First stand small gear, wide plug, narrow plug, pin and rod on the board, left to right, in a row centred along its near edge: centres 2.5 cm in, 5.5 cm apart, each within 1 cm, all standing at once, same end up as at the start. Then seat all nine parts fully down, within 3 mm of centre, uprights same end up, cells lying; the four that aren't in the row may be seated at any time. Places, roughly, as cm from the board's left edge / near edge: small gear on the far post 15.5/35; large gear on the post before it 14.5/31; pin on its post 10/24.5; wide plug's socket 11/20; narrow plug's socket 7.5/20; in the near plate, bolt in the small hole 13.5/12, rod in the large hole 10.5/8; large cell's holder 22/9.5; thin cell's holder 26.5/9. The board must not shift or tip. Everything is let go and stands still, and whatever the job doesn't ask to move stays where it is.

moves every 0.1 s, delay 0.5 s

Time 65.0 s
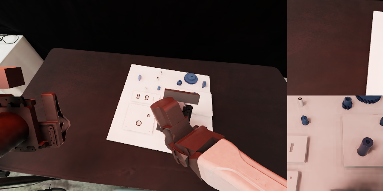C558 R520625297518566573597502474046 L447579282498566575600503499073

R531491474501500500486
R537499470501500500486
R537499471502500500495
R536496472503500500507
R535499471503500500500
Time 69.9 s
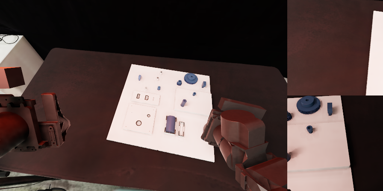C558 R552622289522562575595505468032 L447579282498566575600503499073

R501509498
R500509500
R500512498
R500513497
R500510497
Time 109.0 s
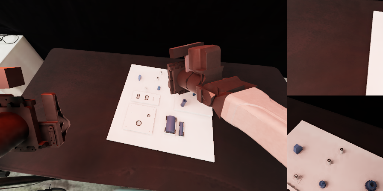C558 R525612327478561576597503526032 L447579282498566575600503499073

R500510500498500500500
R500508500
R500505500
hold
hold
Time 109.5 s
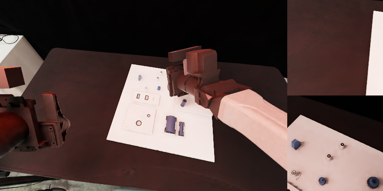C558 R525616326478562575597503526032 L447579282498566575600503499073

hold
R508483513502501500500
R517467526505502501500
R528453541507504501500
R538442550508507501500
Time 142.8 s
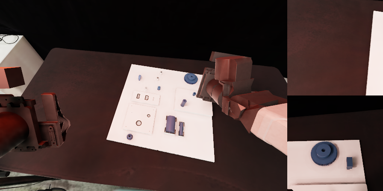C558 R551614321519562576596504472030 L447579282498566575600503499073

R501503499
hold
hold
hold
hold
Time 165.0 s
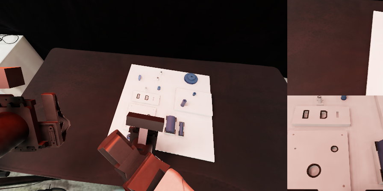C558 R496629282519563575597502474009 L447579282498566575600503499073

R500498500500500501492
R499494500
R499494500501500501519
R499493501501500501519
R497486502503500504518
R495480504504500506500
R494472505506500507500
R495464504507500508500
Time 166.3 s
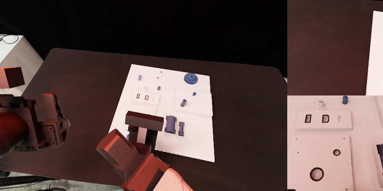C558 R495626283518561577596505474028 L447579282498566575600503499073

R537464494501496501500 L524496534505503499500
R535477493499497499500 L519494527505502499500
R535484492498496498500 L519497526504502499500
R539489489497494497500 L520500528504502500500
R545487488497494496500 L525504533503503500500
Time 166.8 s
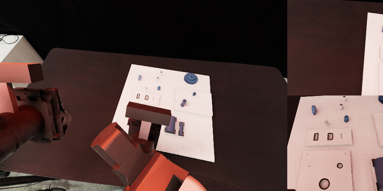C558 R496610283514559580596511475028 L453581289502564577600503495027

R535486491499495497500 L519504525502502500500
R534485491499494497500 L520504525502503500500
R537489489497494496500 L523501528504505499500
R544488488497494496500 L529503534504507499500
R533490490498494497500 L522503524502506500500
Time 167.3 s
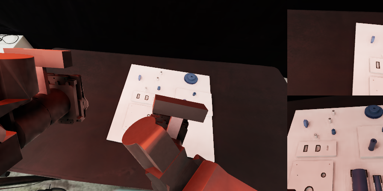C558 R510601281512558580597512477028 L462583300506561579599503489027

R531488489498493497500 L522505523502505500500
R533489487498493497500 L525503526503506500500
R540486486498493497500 L529504532504507499500
R532488488498494497500 L524504525502506500500
R529486490499493497500 L524506524502506500500
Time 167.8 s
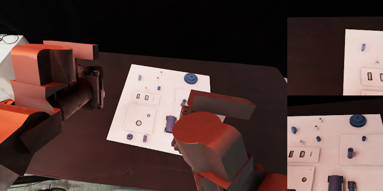C558 R524593280511557582597511479028 L470588309511561579599503484027

R530485492498493497500 L526505528503506500500
R535479493499493497500 L531506532503507499500
R526479495501493498500 L524506524502506500500
R523471496504492499500 L524507523502507500500
R526468494504492499500 L526506526503507500500
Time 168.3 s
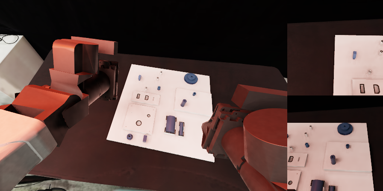C558 R536586277509556582598510483028 L477591318515559579598503479027

R533465493504492499500 L530506532503508499500
R524468494504492499500 L526507524502507499500
R524471494503491498500 L526511523501507500500
R527474493501491497500 L528512526501507500500
R529476493501492497500 L528512526502507500500
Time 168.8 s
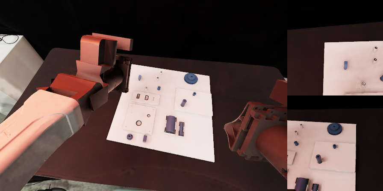C558 R550582275508558581599507485028 L486595328519558579596504474027

R521487500500492498500 L516522520500506501500
R513499505498492499500 L505526516499504501500
R508506505496493499500 L500522514499503501500
R503511504495495500500 L499520509499503501500
R500509502497496500500 L497515506499502501500
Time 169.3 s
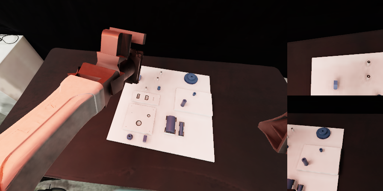C558 R564573273508558581599505487028 L495599339525556579595504468027

R499508501498497500500 L496514504
R500510500 L495517502498501501500
R500512500497498500500 L495521500497502501500
R499516499496499500500 L494526498495501502500
R499518498495499500500 L494529497495501502500
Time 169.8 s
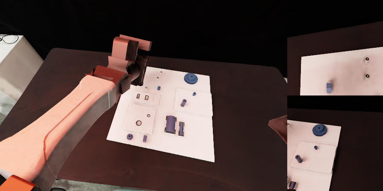C558 R567576275504562578600505491028 L497607341527558577593504465027

R500518498496499500500 L494530496494501502500
R500517499496500500500 L494531496494501502500
R500514498496500500500 L494527497495501502500
R500512497497500500500 L495524497496501502500
R500510497 L495521497496501501500
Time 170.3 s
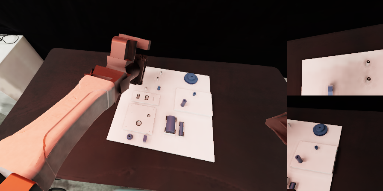C558 R567577276504563578600505492028 L496608342527558577593504464027

R500509497 L496520498496501501500
R500508497 L496519498497501501500
R500508497 L496519498497501501500
R499508497 L496519498497501501500
R500508497 L495519498496501501500
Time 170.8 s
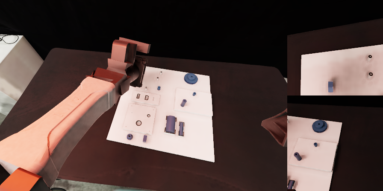C558 R567580276504564577600505491028 L496610341527559576593504464027

R500506497 L495518498497501501500
R500504497 L496518498497501501500
R499504498 L496518498497501502500
R500504498 L496517498497501502500
R500504497 L496517498497501502500
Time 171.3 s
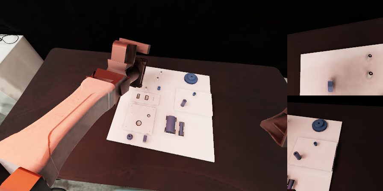C558 R567580276504564576600505491028 L496611341527559576593504464027

R500504497 L496517498497501501500
R500504497 L496517498497500501500
R500504498 L496517498496500501500
R500504498 L496517498496500501500
R500503498 L496517499497500501500
R500503498 L496517499497500501500
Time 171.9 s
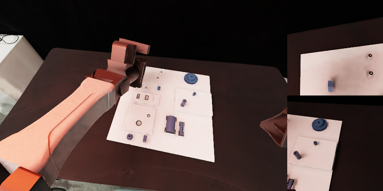C558 R567580276504564576600505491028 L496611341527559576593504463027

R500503498 L496517498497500501500
R500502498 L496517498497500501500
R500502498 L496517498497500501500
L496517498497500501500
L496517498496500501500
L496516499497500501500
L497512499
L498508499
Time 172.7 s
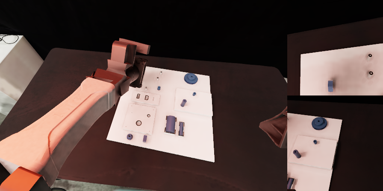C558 R567581276504565576600505491028 L496611341527559576593504463027

L506493511501499499500
L514480522503496498500
L518472535505494497500
L519466542507492496500
L515473530506493497500
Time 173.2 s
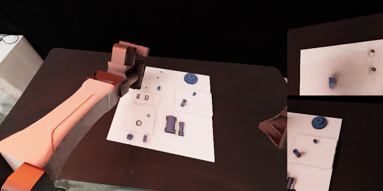C558 R567582275504565576600505491028 L495614341527561575593504464027

L508490521504494498500
L501504517501494499500
L498519512499496500500
L498526505497499501500
L499525500497500501500
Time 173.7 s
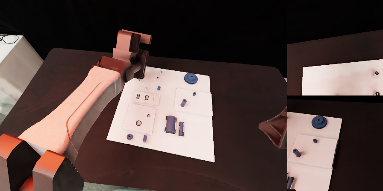C558 R567582275504565576600505491028 L498607353524557578595503469027

L498519500
L497521499497500501500
L496521500497500502500
L495520501
L495519501
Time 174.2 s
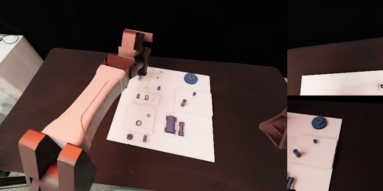C558 R567581275504565576600505491028 L499613356522558578596503471027

L494518500
L495517500
L495518499497500501500
L495516500
L496514501
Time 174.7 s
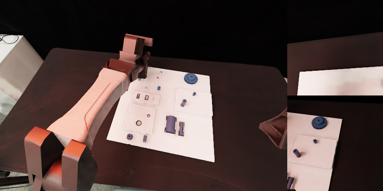C558 R567581275504565576600505491028 L499618356521560577596503471027

L497512500
L498510500
L499508500
L499508500
L499508500
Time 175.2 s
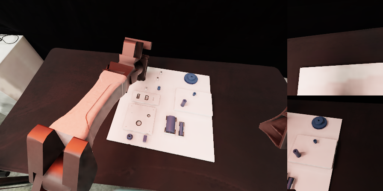C558 R567581275504565576600505491028 L498621356521561577596503472027

L499508500
L499508500
L499508500
L499507500
L499505500
L499504500
L499504500
L499504500
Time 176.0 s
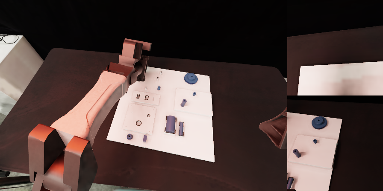C558 R567581275504565576600505491028 L497623356521561576596503472027

L499504500
L499504500
L499504500
L499504500
L500503500
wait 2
L499501500500501501473
L500501500500501501473
L500501500500501501488
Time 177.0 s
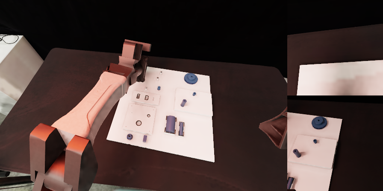C558 R567581275504565576600505491028 L497623356521562576596503471027

L500501500500500500494
L500501500500500500494
L500501500499500500494
hold
hold
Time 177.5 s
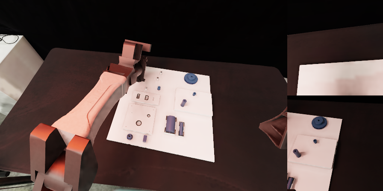C558 R567581275504565576600505491028 L497623356521562576596504471006

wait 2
L500485501502500499494
L501470503505500498494
L501462503507500498494
L501454503508500498494
L504436502509500497494
L508418502510499496494
L508419504511499496495
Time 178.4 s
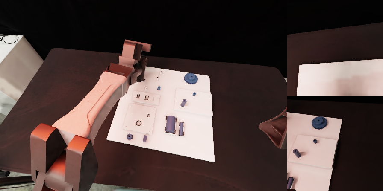C558 R567581275504565576600505491028 L497624356521562576595504470006

L509426508514499495494
L508429489510499496495
L509423472507498497495
L508427475507498497494
L513430470509497496494
L514445463508497495494
L514460456506496496494
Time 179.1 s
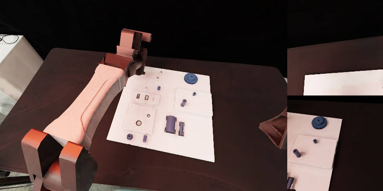C558 R567581275504565576600505491028 L497612356522560577595504471006

L511467466505497497494
L511470466505496496494
L510471463506496496495
L510472455506495496494
L510470466506496496494
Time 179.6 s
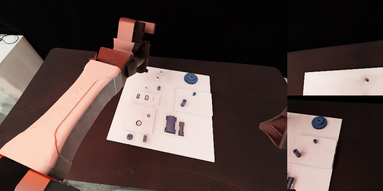C558 R567582275504565576600505491028 L501598344522557579596503471006

L511471466506496496494
L509476464506496495495
L508482456504495496494
L508480466504496496495
L510478466505496496494
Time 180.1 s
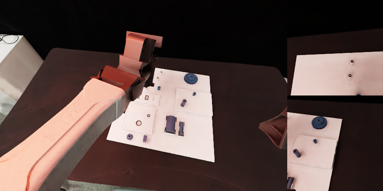C558 R567582275504565576600505491028 L505598330522557579596502472006

L509478464506495495495
L508480456505495495495
L508478467505496495494
L507478468505495495495
L507480464505495495494
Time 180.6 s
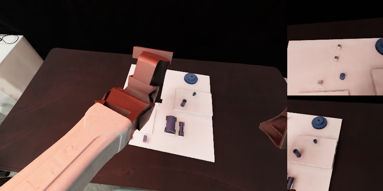C558 R567582275504565576600505491028 L510598318522557579596501473006

L507483457505494495495
L507481467505495495495
L506482468505495495495
L504486465504495495495
L503489460504494496494
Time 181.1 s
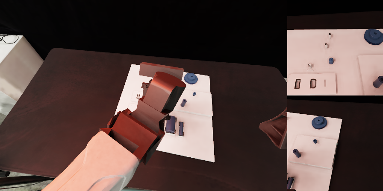C558 R567582275504565576600505491028 L513599304520557580597500475006

L505501467503495497494
L502513478502495498494
L498523486501495499495
L497519490501496500495
L495522493500497501495
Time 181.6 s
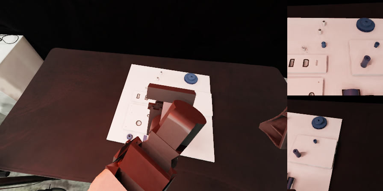C558 R567582275504565576600505491028 L518600290520557580597500476006

L495522495500498501495
L494520497500499501495
L494517497499499501495
L495512497
L495509497500500500494
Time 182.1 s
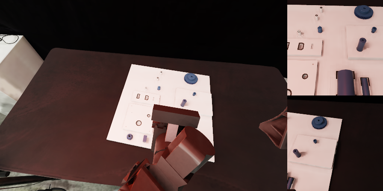C558 R567582275504565576600505491028 L519609285517558580598501478006

L495508497
L494508497500500501495
L494509497
L494508498
L494507498500500501495
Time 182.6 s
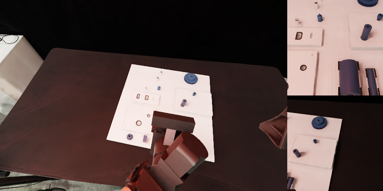C558 R567582275504565576600505491028 L518616284516559579598502478006

L495504497
L496501497
L497499497
L497499497
L497499497
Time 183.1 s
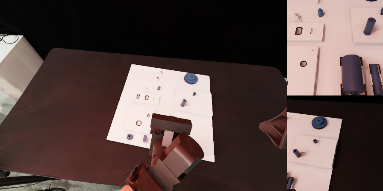C558 R567582275504565576600505491028 L517620284515560578598504479006

L497499497
L497499497
L497498498
L499495500
L500493500
L501492501
L501492501
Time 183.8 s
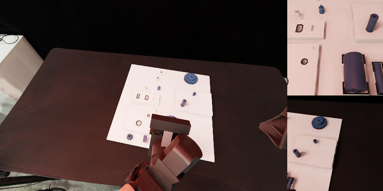C558 R567582275504565576600505491028 L517621283514561578598504478006

L501492501
L501492501
L501492501
L501492501
L501493501
L501493501
L500495500
L500497500
L500498500
L500498500
L500498500
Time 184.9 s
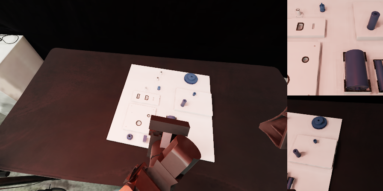C558 R567582275504565576600505491028 L516621283515561578598504478006

L500498500
L500498500
L501500499500501500495
L502503497
L502504497
L501507497498501501495
L502509497
L502510497497501502495
L501513497497501503495
L501515496497501503494
L501517496496501504495
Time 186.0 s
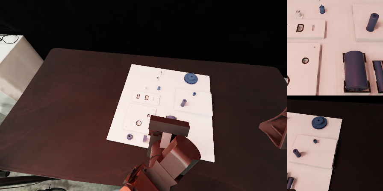C558 R567582275504565576600505491028 L516621283515560578598504478006

L500520496496501504495
L500522496496501504495
L500523495495501505494
L500523495495501505495
L500523495495501505495
L500522495495501504495
L499523495495501505495
L499526495495501505495
L500500500500500500495
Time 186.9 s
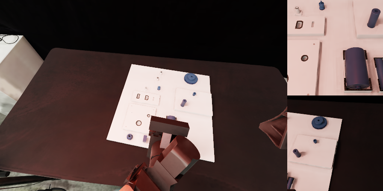C558 R567582275504565576600505491028 L516623283514562577597505478006

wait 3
L500498500
L501495500501500499495
L501494500501500499520
L500494500501500499520
L502489502502500498517
L504485503504500496500
L505478504505500495500
L504474504505500494500
L502466503504500496500
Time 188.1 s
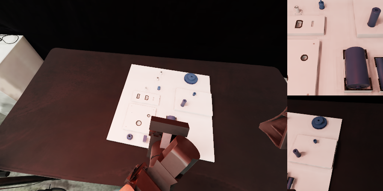C558 R567582275504565576600505491028 L516622283515561578597505478028

L501460503503500497500
L502460505502500498500
R495503506500499500500 L493460506503498497500
R489506511500497500500 L480464502502497497500
R485510516500496500500 L469469498501497499500
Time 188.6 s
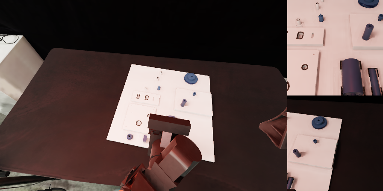C558 R567582275504565576600505491028 L517614284518556581598500478025

R487512513499497500500 L477480498
R483517517498497500500 L475487496499499501500
R478520523499496500500 L470493494497498502500
R472526528498495500500 L463490494498497502500
R481524518496497500500 L475489497
